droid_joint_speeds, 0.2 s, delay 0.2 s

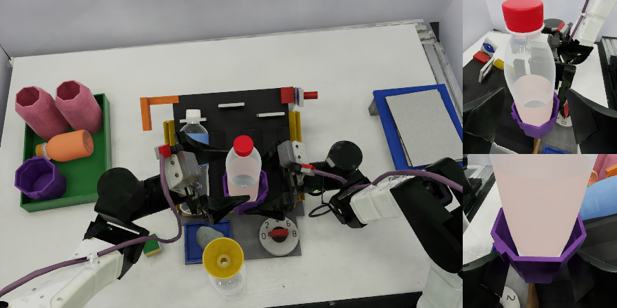R joints 24 113 39 74 -67 1, 291 -5 115, -1 100 0, 100 1 -1, 76. L joints -26 82 35 52 51 -4, 283 26 230, 24 -97 5, -97 -24 -2, 86. Camera 5 46 888, 43 -3 -90, -10 -99 -2

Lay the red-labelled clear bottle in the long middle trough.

[0.00, 0.00, 0.00, 0.00, 0.00, 0.00, 0.59, -0.07, 0.05, 0.08, -0.04, -0.08, 0.02, 0.00]
